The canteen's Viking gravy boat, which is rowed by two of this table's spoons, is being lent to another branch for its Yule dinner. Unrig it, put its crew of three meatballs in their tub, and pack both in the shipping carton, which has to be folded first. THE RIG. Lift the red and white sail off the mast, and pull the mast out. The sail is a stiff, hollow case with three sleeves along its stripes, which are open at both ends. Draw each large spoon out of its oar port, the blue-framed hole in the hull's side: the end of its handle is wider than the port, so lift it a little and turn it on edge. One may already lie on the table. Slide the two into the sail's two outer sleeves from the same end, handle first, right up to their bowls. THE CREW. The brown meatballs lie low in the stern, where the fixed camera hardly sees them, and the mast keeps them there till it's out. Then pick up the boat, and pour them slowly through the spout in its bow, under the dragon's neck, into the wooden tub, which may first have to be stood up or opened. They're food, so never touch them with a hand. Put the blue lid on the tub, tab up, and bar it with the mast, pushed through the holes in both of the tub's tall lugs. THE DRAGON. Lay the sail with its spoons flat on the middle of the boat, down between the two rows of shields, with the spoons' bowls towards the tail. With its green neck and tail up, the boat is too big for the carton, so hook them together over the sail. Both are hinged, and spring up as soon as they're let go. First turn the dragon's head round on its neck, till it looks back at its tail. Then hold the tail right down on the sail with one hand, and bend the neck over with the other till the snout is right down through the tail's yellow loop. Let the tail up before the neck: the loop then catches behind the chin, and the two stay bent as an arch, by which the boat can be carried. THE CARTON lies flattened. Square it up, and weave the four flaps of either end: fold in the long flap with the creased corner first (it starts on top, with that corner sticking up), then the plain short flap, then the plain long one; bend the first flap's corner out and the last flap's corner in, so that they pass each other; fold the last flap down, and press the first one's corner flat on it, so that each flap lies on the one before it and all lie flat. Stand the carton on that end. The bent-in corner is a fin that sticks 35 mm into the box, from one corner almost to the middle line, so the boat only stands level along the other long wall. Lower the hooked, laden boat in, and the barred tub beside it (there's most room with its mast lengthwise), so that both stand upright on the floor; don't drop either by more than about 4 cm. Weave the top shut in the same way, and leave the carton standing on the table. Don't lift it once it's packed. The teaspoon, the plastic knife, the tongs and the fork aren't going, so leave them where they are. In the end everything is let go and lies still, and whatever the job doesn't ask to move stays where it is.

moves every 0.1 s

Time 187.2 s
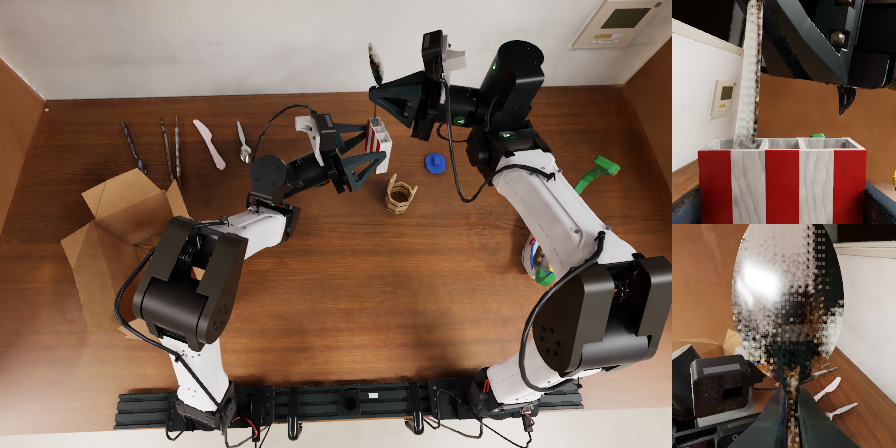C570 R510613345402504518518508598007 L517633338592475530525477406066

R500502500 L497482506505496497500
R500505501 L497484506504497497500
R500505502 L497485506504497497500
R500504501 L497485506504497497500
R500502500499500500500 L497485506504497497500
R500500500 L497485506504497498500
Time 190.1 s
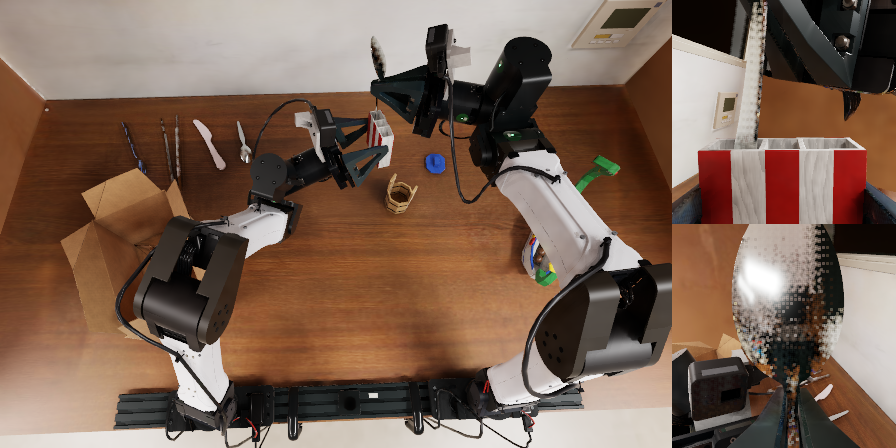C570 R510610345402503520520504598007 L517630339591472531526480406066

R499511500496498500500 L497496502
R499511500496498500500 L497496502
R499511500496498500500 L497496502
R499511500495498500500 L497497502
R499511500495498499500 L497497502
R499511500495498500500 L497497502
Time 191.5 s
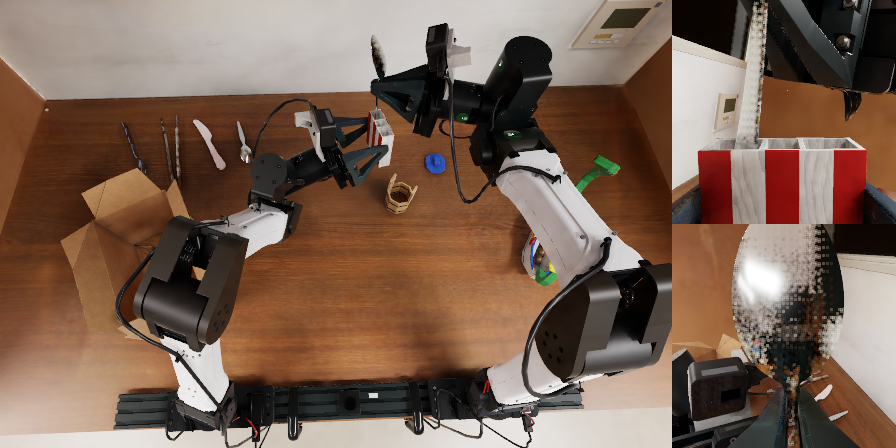C570 R510609345402504520520505598007 L517629340591471531526481405066

R499493509489496500500 L497498501
R500490510490496500500 L497500501
R500487510491496500500 L498503500
R501484510491496501500 L499505499
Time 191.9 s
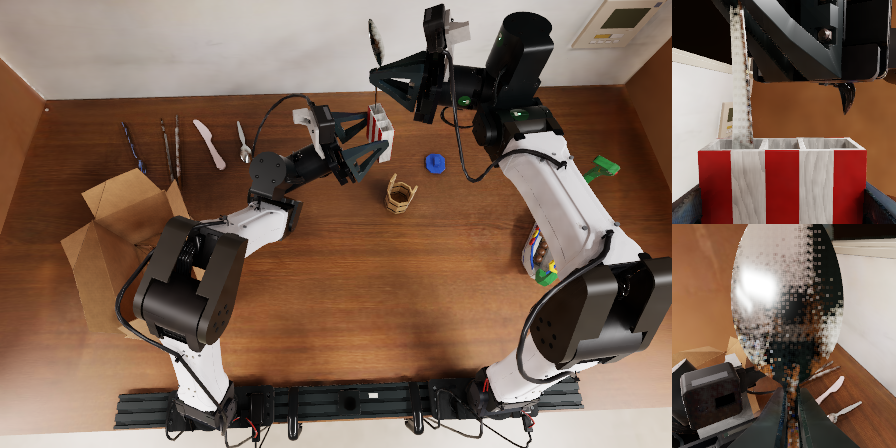C570 R510607348402507517518517597007 L517627340590469532528483405066

R502485506495497501500 L499508498497501501500
R502489503498498501500 L499511498496502502500
R503492502 L500515497496502502500
R503493502 L501516498495502503500
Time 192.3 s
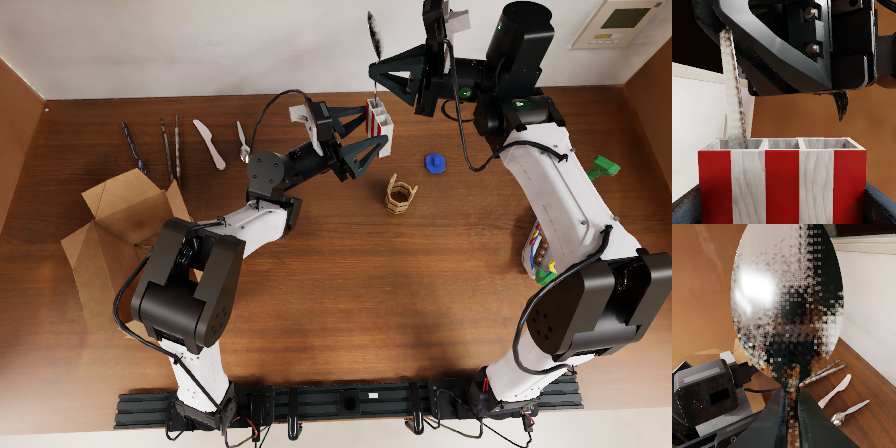C570 R509606349402508516517520596007 L516623340588466532529485405066

R503492502 L502521498494503503500
R503491502 L502522498493504504500
R503491502 L503523498493504504500
R503491502 L503523498493504504500
R503491502 L503524498493504504500
R503491501 L503524498493504504500
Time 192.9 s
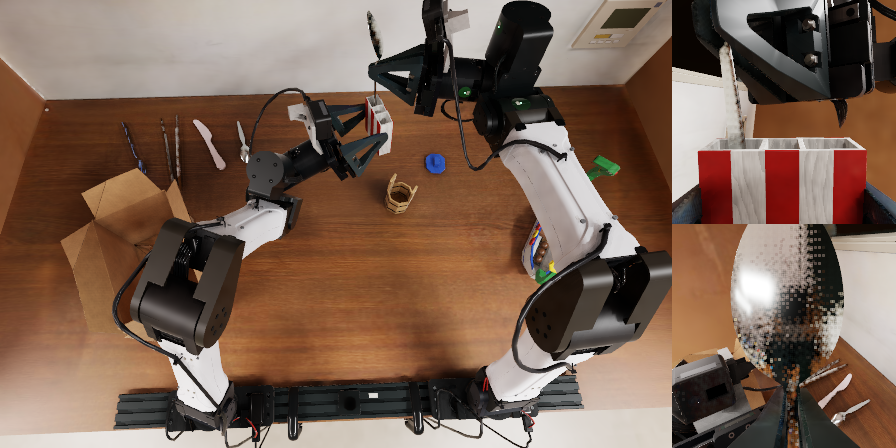C570 R509606349401508515517521596007 L515622341588465533530486406066

R503491501 L503525497493504504500
R503492500 L503526496492504504500
R503493500 L503526496492504505500
R503493499 L503527496492505505500
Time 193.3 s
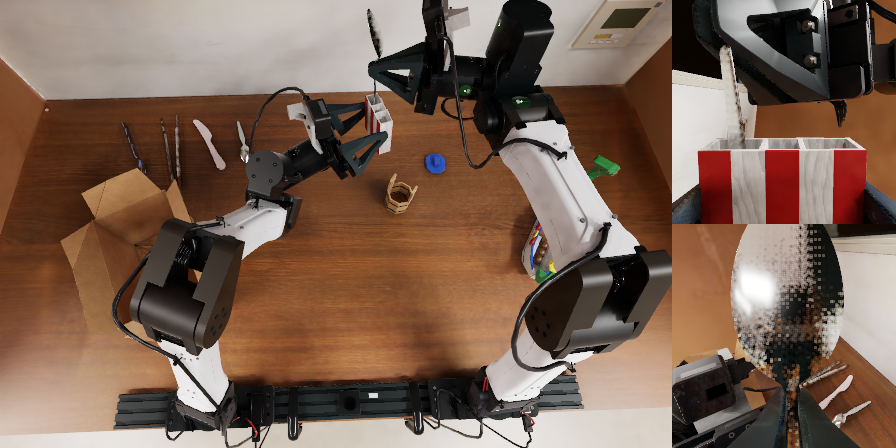C570 R509606349401507515516521597007 L515622341588465533530486406066

R502494500 L504527496492505505500
R500491498503498499500 L504529497492505505500
R497488497505497498500 L504528497492505505500
R496484495509496497500 L504529497492505505500
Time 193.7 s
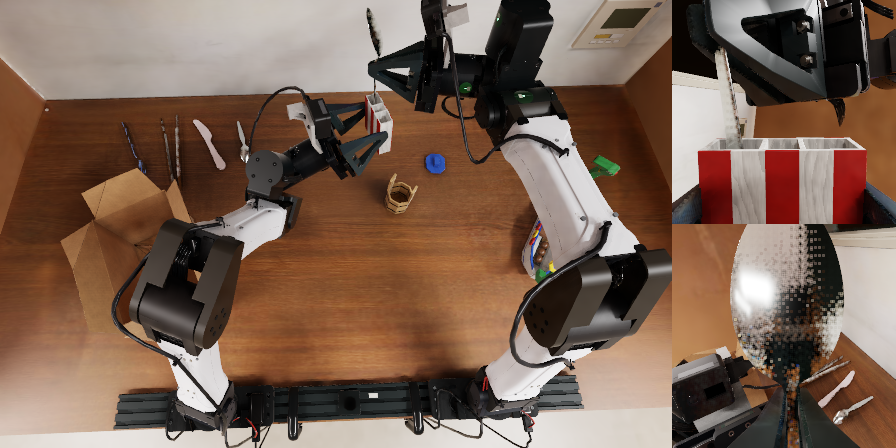C570 R509606350401510514516523596007 L515621341588465533530487405066

R494482493512494497500 L504529497492504505500
R494483493512495498500 L504530497491504505500
R496485493512496500500 L504532498491504505500
R497487495509497501500 L505534497491505505500
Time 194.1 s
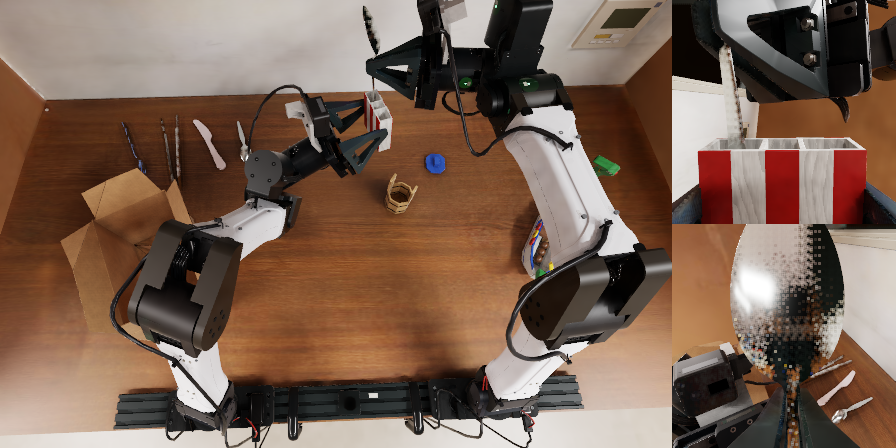C570 R508604349401511511513518597007 L515620341587463534531487406066

R498489496507498501500 L505534497491506506500
R498490496506498501500 L506535496491506506500
R498490497506499500500 L506535496491506506500
R498491497506499500500 L506535496491506506500
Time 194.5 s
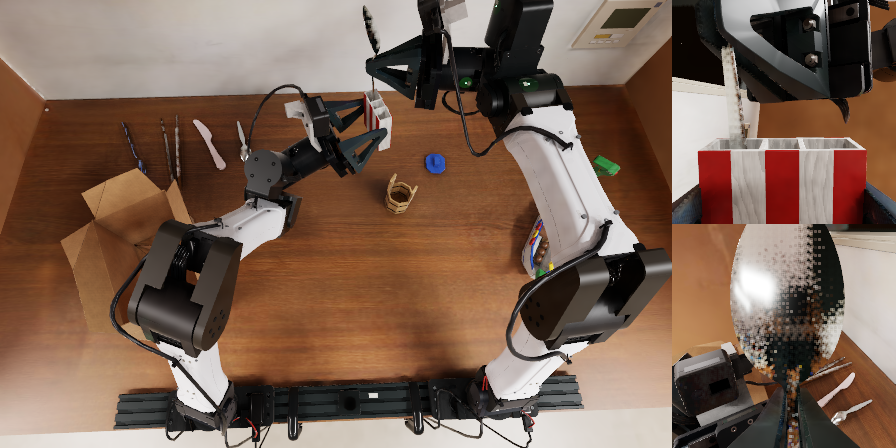C570 R508604349401511511513517598007 L515620341587463534531487406066

R498490497506499500500 L506536496491506506500
R499490497505499500500 L506536496491506506500
R499490497505499500500 L506535496491506506500
R499490498505499501500 L506535496491506506500
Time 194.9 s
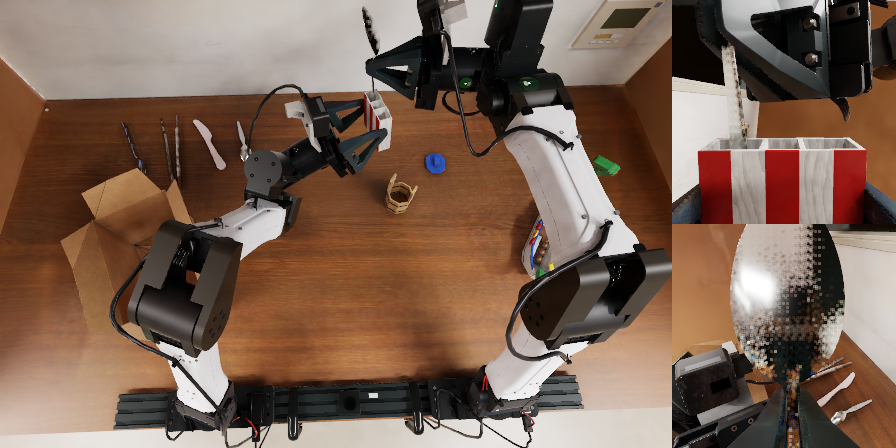C570 R508604348401511511512517598007 L515620341587463533531487406066

R499490498505499501500 L506535496491506506500
R499491498504499501500 L506534496491506506500
R499491498504499501500 L506534496491506506500
R499491498504499501500 L506534496491506506500
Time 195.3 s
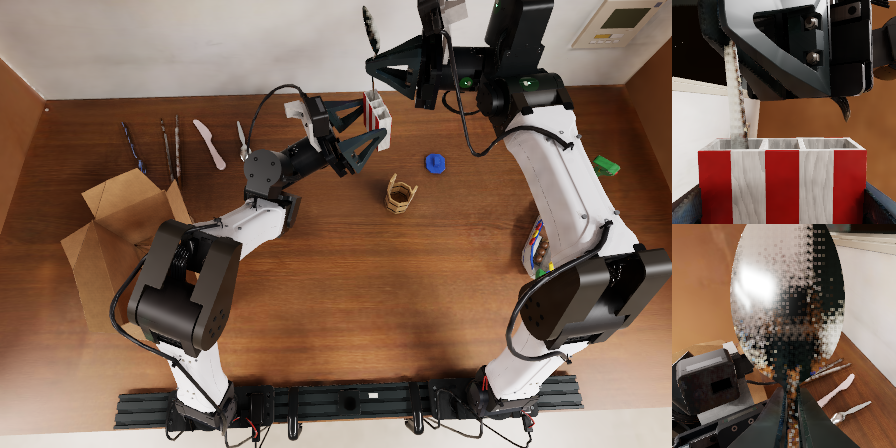C570 R508604348401511510512516598007 L515620341587463534531487406066

R499492498504499501500 L506534496491506506500
R499492498503500500500 L507534496491506506500
R499492498503500500500 L507534496491506506500
R499492498503500500500 L506532495492505505500
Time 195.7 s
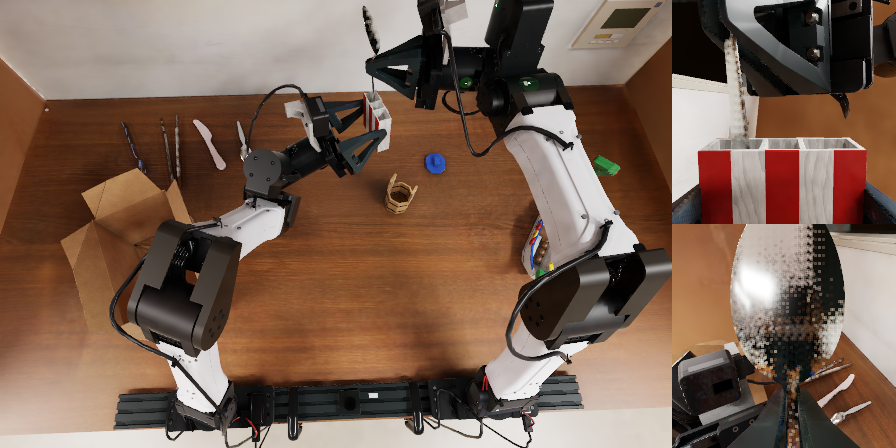C570 R508604348401511510512516598007 L515620341587464533530487406066

R499491498504500501500 L506532496492505505500
R499491498504500501500 L506532496492505505500
R499492498503500500500 L506531496492505504500
R499493497 L507531496492505504500
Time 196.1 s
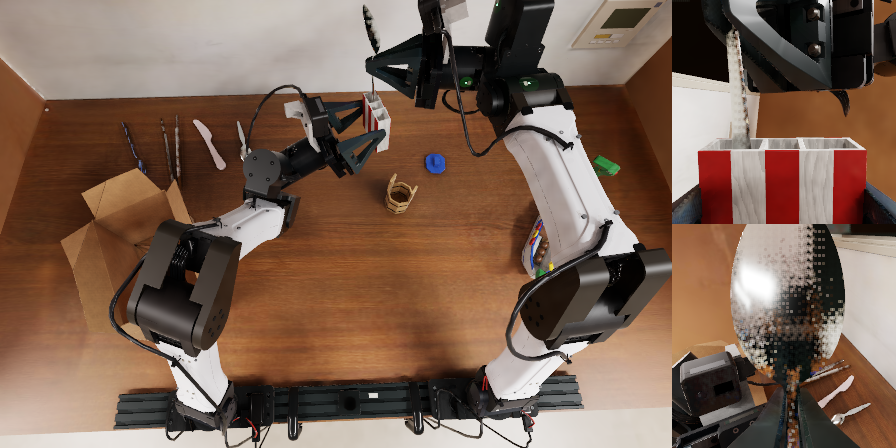C570 R508603349401511510512515598007 L514621341587465533530487406066

R499493498503500500500 L507531496492505504500
R499491498504500501500 L507529497492505504500
R499491498504500501500 L507529497492504504500
R499492498503500500500 L506529497492504504500
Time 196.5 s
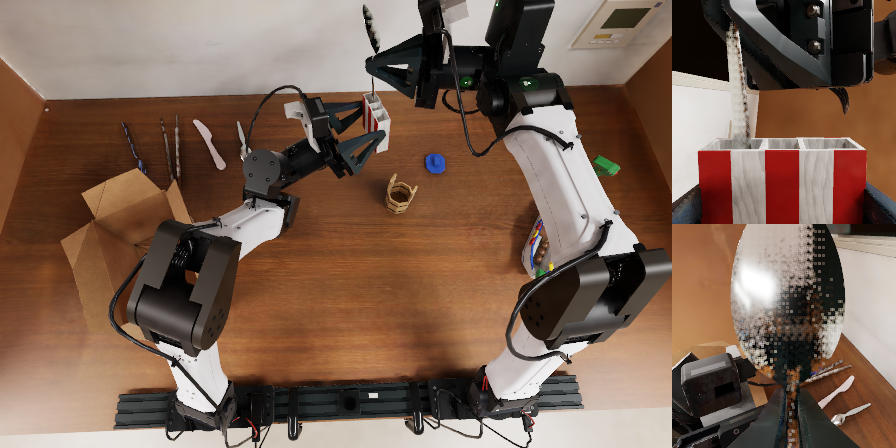C570 R508603349401511510512515598007 L514621341588465533530487406066

R499493498 L507529496492505504500
R499493498503500500500 L507529496492505504500
R499492498504500500500 L507528497492504504500
R499492498504500500500 L507528497492504504500
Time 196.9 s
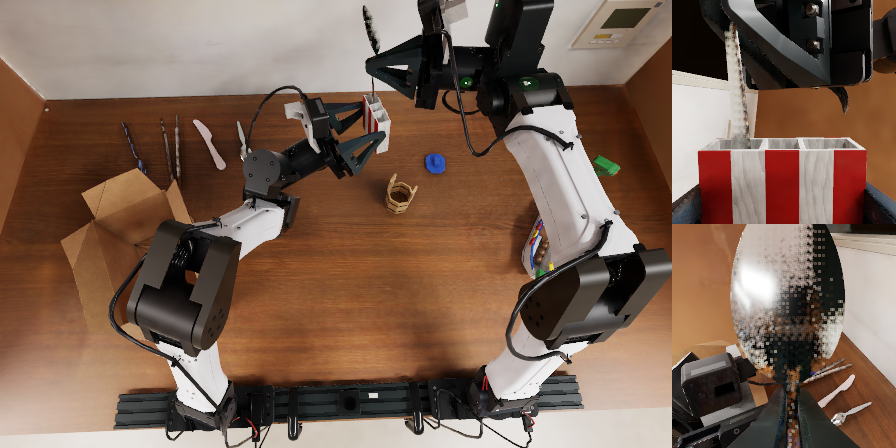C570 R508603348401511510512515598007 L514621341588465533530486406066

R499492498504500500500 L507528497492504504500
R499492498504500500500 L507528497492504504500
R499492498503500500500 L507528497493504504500
R499492498503500500500 L507527497493504504500
R499492498503500500500 L507528497493504504500
R499491498504500501500 L507528497493504504500
R499491498504500501500 L506528497493504504500
R499492498503500500500 L506528497493504504500
R499494498 L507528496493504504500
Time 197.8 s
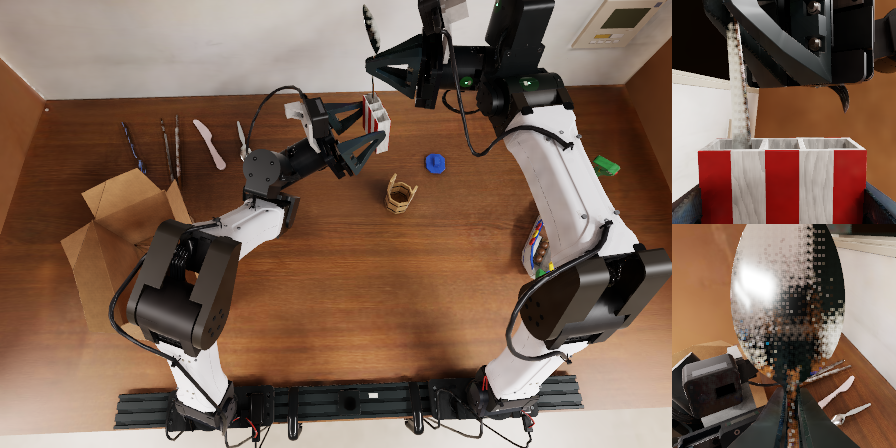C570 R508603348401511510512515598007 L514621341588465533530486406066

R499493498503500500500 L507528496493504504500
R499492499504500500500 L507527497493504504500
R498496498503500501500 L507527497493504503500
R498499498503500501500 L507527497493504503500
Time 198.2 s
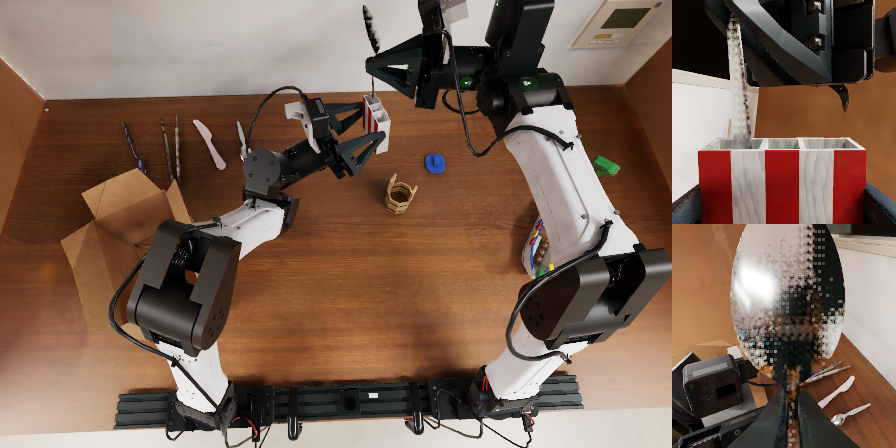C570 R508603348401510510511514598007 L514621341588465533530486406066

R498502498 L507527497493504504500
R498505497 L508528496493505504500
R498504496 L508527495493505504500
R498504496 L508527495493505504500
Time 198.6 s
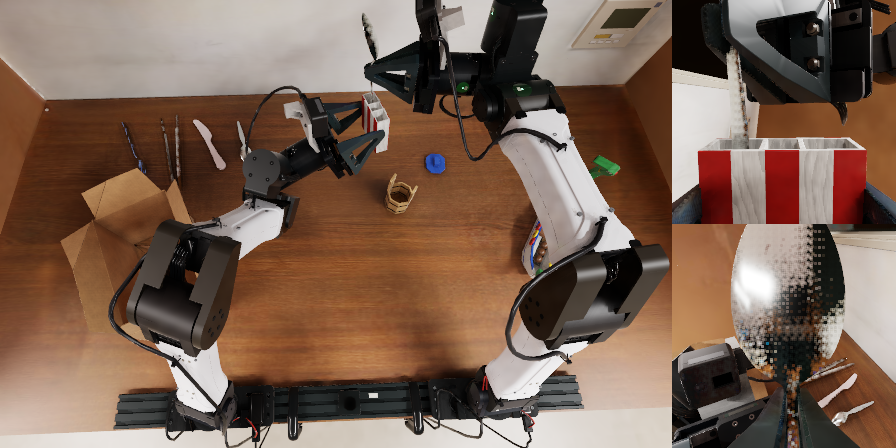C570 R508607349401510509511516598007 L514621341587465534531486406066

R498498496503501500500 L508527495493505504500
R498494496504501500500 L508527495493505504500
R498492495504501500500 L508527494493505504500
R499492495504501500500 L508525495494505504500
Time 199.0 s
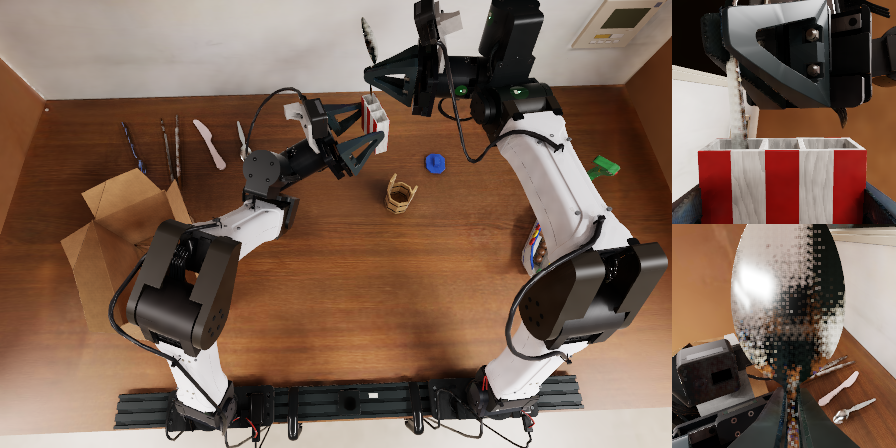C570 R508608349401510509511517598007 L514622341587466534531485406066

R499492496504501500500 L508524495494505504500
R499491496505501500500 L508523495495505503500
R498491495505501500500 L508523495495505503500
R498491495505501500500 L508523495494505503500
R499491496505501500500 L508523495494505503500
R499491496505501500500 L508523495495505503500
R498491495505501500500 L508523495495505503500
R498491495505501500500 L508523495494505503500
R499491496505501500500 L508523495494505503500
R499490495505501500500 L508522495495505503500
R499490495505501500500 L508522495495505503500
R498495495504501500500 L508522495495505503500
R498499495504501500500 L508522495495505503500
R499501496504501500500 L508522495495505503500
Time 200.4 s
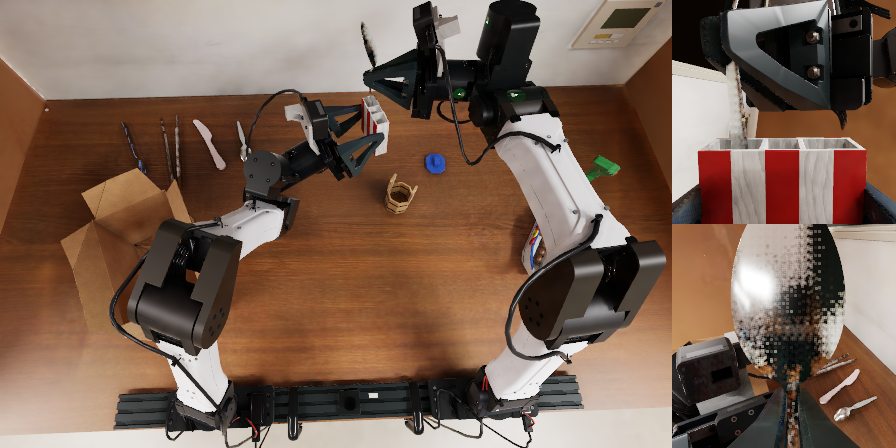C570 R508610349401510509510518598007 L514624341588467535531484406066

R499497495504501500500 L507519495495505503500
R499495495505501500500 L507513495496505502500
R498495495505501500500 L506510495497504502500
R498497495505501501500 L506509496498504502500
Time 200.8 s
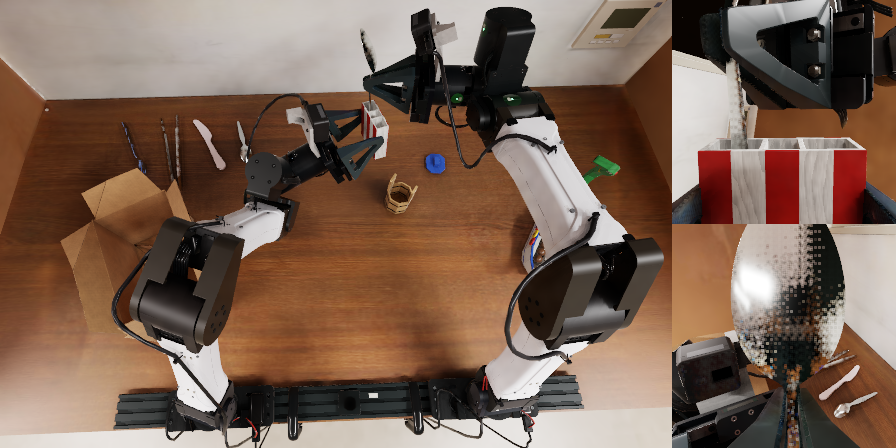C570 R508613349401510509511518598007 L514627341588468535531482406066

R498497494504500501500 L506507496498503502500
R498495494503501500500 L506505495498504501500
R498492494503501500500 L506502495499503501500
R498491494504500500500 L505502495499503501500
R498491493504500500500 L505501495499503501500
R498491493504500500500 L505501495499503501500
R498491494504501500500 L505501495499503501500
R498491494504500500500 L505502495499503501500
R498491493504500500500 L506501495499503501500
R498491493504500500500 L506501495499503501500
R498491494504500500500 L505501495499503501500
R498491494504500500500 L505501495
R498490494504500500500 L505501495499503501500
R498491494504500500500 L505501495499503501500
R499497493504501500500 L505501495499503501500
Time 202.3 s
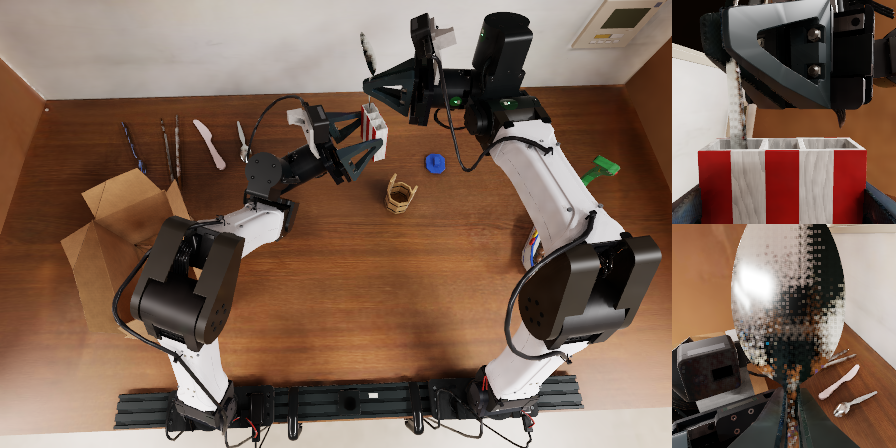C570 R508614349401510509511519598007 L514628342589470534530481406066

R499503493503501501500 L504501496
R499502493 L503499497
R499502493 L503496497
R499502493501501501500 L502495497
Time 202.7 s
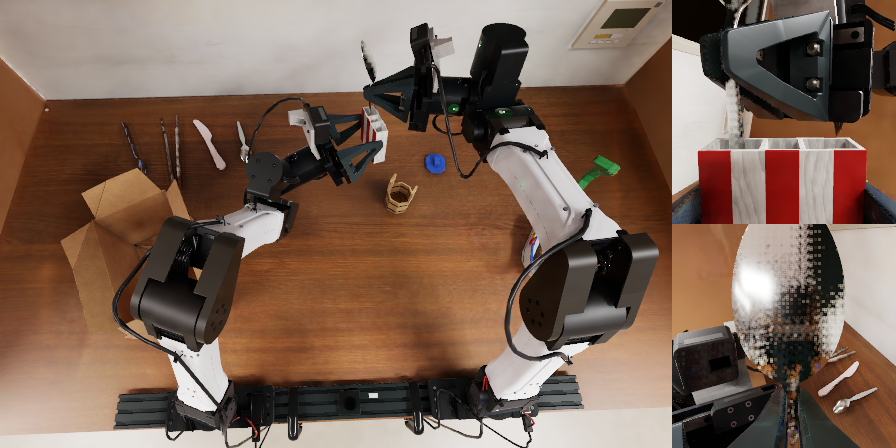C570 R508618349401509509511519598007 L515630341590471534529480407066

R499502493 L502495498
R499499493 L502495498
R499497494 L502495498
R499497494503501501500 L502495498
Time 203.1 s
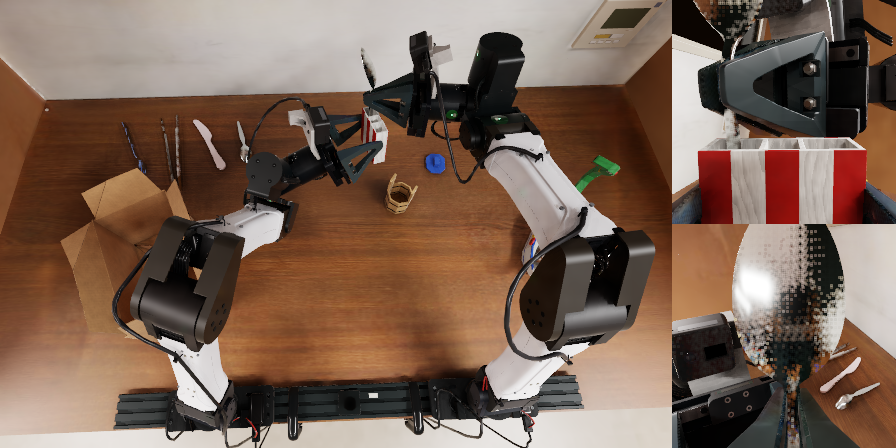C570 R508621349401508509511521597007 L515630341590472534529479406066

R499499494503502501500 L502495498
R500501494 L502495498
R499498494 L502495498
R499496495 L502495498
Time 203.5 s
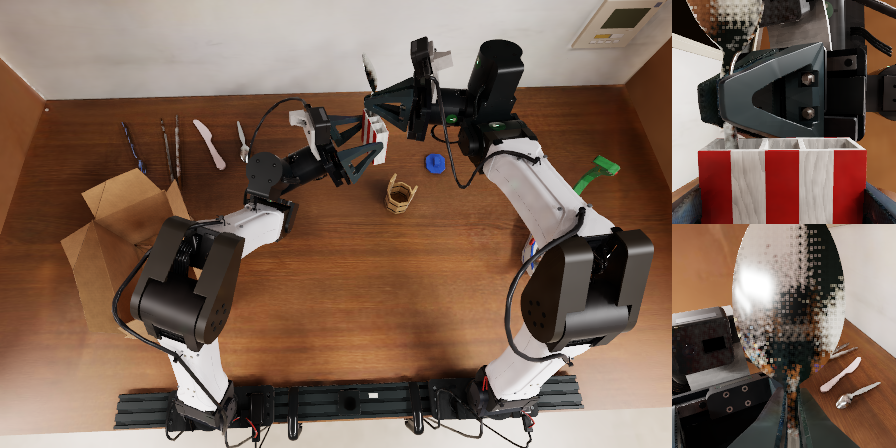C570 R509622348401507510511522597007 L515630341590472533528480406066

R498496496 L501495499
R498496496503501500500 L501495499
R498496496503501500500 L501495499
R498496496503501500500 L501495499
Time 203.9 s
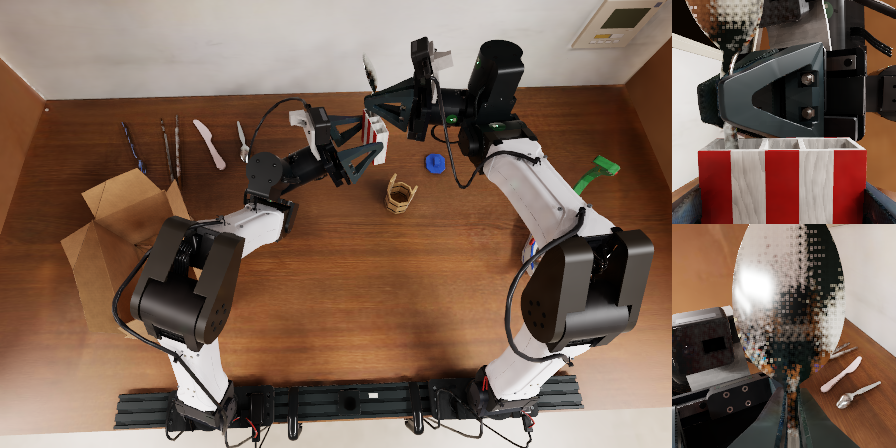C570 R509622348401507510511522597007 L515630341590472533528480406066

R498496496503501500500 L501495500
R498496496503501499500 L501495500
R498496496503501499500 L501495500
R498495496504501500500 L501495499
